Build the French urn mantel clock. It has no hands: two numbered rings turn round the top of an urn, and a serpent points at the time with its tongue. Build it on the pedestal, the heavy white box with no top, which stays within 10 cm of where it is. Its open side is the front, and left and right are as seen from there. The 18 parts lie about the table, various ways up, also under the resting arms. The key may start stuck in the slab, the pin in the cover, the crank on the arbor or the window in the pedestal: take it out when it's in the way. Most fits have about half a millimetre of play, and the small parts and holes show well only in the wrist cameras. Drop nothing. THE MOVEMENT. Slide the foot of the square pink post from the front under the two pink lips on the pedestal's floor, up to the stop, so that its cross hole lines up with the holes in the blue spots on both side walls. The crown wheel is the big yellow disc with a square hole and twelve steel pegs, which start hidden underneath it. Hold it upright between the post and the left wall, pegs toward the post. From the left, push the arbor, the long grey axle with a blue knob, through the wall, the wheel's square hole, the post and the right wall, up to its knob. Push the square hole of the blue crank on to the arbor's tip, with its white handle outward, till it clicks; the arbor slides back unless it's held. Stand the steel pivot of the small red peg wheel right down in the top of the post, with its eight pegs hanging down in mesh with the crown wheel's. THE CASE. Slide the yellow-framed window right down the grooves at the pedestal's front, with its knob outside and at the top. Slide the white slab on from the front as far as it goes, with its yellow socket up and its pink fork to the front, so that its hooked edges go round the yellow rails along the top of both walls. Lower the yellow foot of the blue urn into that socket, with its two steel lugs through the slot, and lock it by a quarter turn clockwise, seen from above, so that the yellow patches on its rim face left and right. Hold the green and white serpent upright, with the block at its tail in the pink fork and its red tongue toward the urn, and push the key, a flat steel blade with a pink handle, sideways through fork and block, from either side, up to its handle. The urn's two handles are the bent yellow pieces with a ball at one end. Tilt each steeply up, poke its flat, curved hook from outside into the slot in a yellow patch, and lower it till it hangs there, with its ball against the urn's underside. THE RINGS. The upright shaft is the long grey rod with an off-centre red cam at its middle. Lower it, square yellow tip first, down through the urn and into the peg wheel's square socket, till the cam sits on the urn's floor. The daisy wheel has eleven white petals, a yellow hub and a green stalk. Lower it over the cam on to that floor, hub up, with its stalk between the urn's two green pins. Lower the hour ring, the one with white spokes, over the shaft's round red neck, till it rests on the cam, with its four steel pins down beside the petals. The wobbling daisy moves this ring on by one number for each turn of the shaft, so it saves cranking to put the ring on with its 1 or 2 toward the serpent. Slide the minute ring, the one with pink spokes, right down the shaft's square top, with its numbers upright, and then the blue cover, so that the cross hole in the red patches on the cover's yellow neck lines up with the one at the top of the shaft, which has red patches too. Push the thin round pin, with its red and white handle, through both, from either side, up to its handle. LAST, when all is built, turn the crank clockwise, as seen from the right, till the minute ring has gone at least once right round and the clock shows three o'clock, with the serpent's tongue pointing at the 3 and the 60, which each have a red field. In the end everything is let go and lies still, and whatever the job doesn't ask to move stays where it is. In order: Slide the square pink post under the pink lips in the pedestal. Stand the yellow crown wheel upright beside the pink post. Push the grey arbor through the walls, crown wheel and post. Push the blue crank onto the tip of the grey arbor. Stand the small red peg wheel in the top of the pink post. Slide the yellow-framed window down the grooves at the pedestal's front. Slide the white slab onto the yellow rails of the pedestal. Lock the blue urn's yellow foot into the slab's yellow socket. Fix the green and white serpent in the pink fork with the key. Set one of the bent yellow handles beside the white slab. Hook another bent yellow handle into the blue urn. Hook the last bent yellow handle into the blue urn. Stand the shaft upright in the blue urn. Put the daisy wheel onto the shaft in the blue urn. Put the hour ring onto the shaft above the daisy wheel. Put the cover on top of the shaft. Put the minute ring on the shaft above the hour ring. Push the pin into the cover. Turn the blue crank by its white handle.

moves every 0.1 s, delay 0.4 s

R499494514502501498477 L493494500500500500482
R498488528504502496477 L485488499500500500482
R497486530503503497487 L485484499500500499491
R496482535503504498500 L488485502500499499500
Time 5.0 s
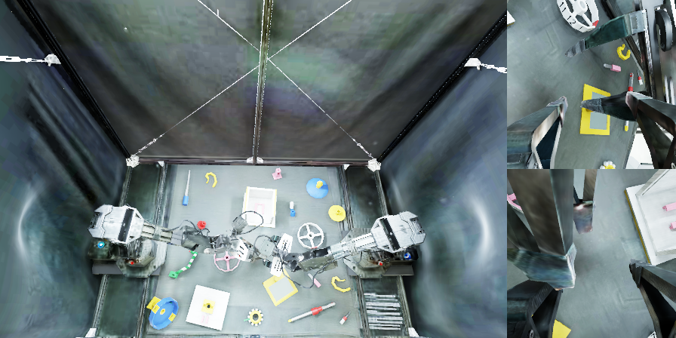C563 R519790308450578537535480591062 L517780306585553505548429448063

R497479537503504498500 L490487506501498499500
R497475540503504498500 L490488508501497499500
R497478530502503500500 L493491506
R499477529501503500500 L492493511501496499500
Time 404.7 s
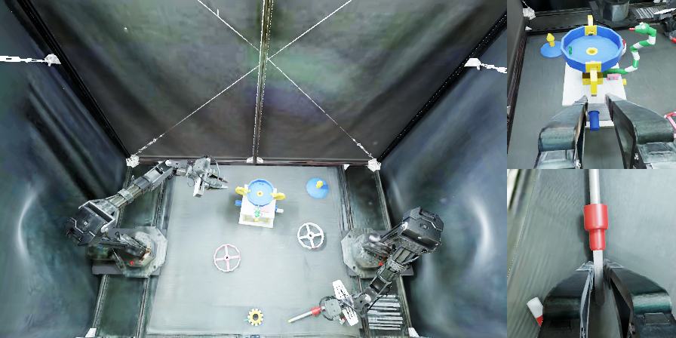C563 R579813256452587486469498595009 L484751361592538489489498401017

hold
hold
hold
hold
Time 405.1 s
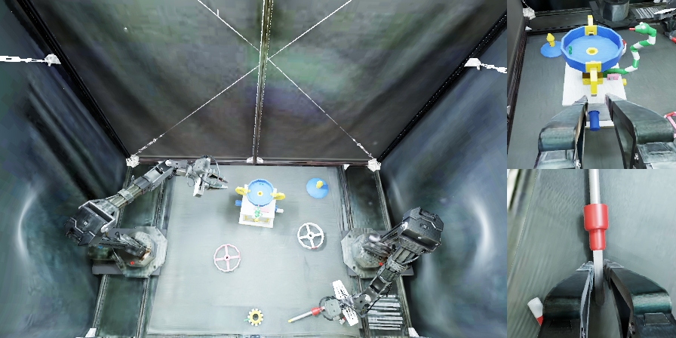C563 R579813256452587486469498595009 L484751361592538489489498401017

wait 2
R499492500
R498483500
R491472498501498503491
R484466498502497505491
R475463498504494506491
R470463499506492507491
R463462501508491508491
R460462502509490510491
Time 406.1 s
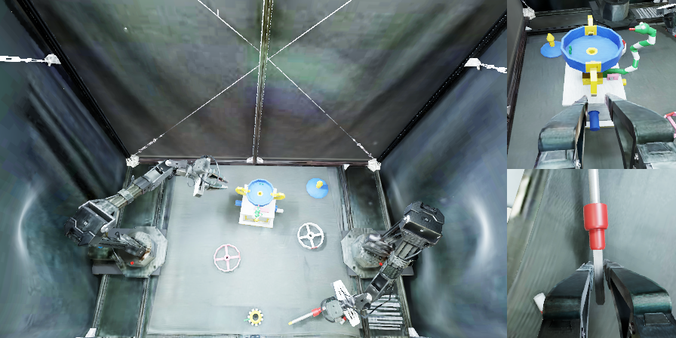C563 R578806255451586486465495594009 L484751361592538489489498401017

R456461506511490511491
R455461508512490511491
R455462512513490510491
R456463515514491510491
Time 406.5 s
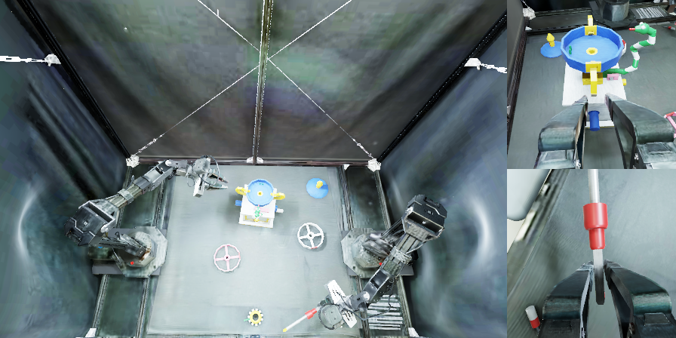C563 R567793255445583488454482587009 L484751361592538489489498401017

R458464518515491509491
R459465520516492509491
R461468524517493507491
R462468526517493507491
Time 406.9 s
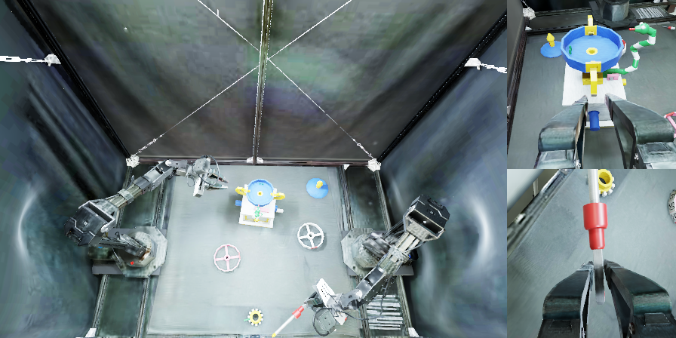C563 R554782257437577492446464576009 L484751361592538489489498401017

R464469529518493506491
R465469530518493505491
R467469532519494504491
R469470532519495503491
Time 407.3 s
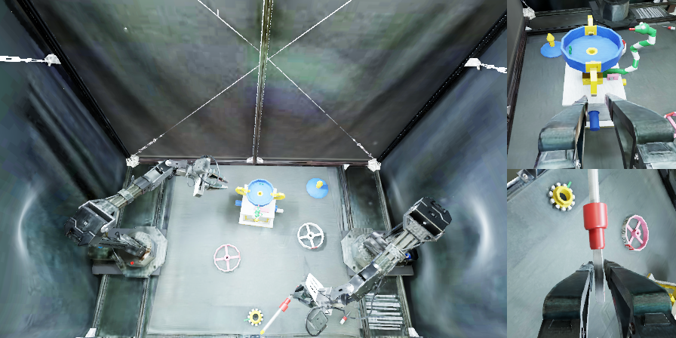C563 R540770264430571499442443558009 L484751361592538489489498401017

R472471535519496502491
R473471536519496502491
R474472538520496501491
R476472539520496500491
